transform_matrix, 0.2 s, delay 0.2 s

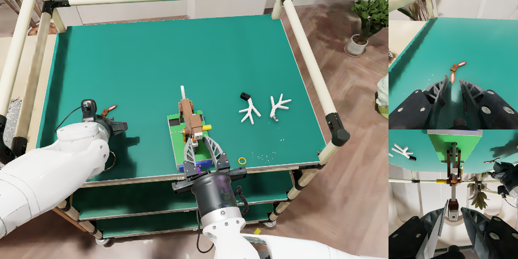R 489 -34 174, 99 15 -3, -15 99 0, 35. L 643 215 28, 70 6 -72, 9 -100 0, 25. Camera 179 6 746, 51 -5 -86, -9 -100 1
right matrix: -0.029 -0.149 0.988 0.489 -0.009 0.989 0.149 -0.034 -1.000 -0.005 -0.030 0.174; gripper: 0.035
left matrix: 0.712 0.085 0.696 0.643 0.064 -0.996 0.056 0.215 0.699 0.005 -0.715 0.028; gripper: 0.025

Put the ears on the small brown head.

right gripper: 0.036
left matrix: 0.713 0.085 0.696 0.654 0.059 -0.996 0.062 0.217 0.699 -0.003 -0.715 0.020
